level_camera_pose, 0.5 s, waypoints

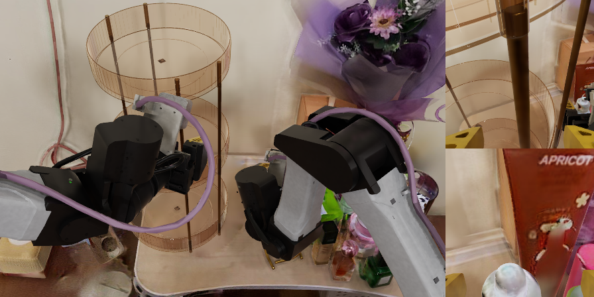R 137 692 642, 38 21 90, 92 -4 -38, 69. L -63 473 511, 35 27 90, 93 3 -37, 49. Camera 806, 0 69 72, 100 0 0
R534673410538521590592496462069 L484618378535527590593503463049

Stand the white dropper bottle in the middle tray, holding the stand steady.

R533673411534522591594497465052 L485618378535527590593501463032
